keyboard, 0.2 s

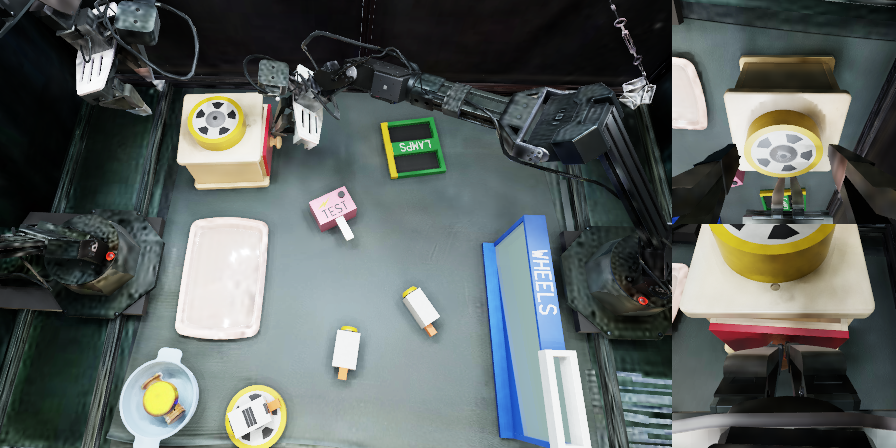R -122 698 462, -71 70 -3, -3 0 100, 0. L -310 563 446, 33 94 2, -5 -1 100, 60. Camera 784, -1 93 36, 100 1 0

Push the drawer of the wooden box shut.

R> a4
